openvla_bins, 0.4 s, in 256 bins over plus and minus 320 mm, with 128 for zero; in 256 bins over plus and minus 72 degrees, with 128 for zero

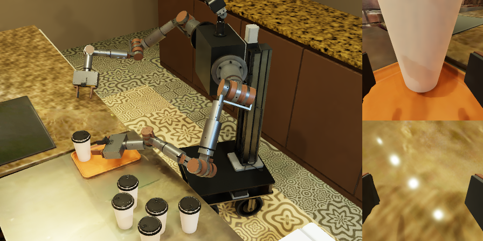R -567 -144 2414, -7 98 -18, -100 -6 7, 72. L -417 133 2034, -97 7 23, 15 -56 81, 72. Base. Camera 1338, 0 -83 -56

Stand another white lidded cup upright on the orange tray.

128 128 128 128 128 128 255 128 128 128 128 128 128 255 126 130 130
